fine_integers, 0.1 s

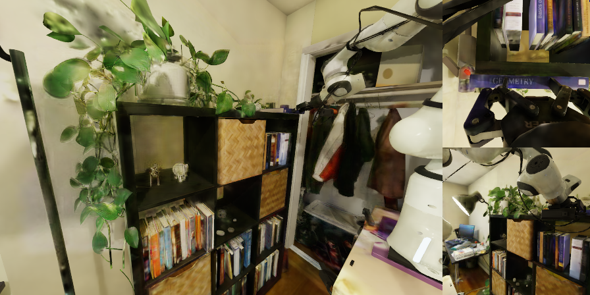R 564 -323 12, 91 -4 -40, 4 100 -2, 88. Camera 66 683 -46, 77 -61 -19, -61 -79 2
56377,-32275,1168,279,19861,-432,8800

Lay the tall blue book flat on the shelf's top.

58126,-32177,990,331,19893,-162,8763
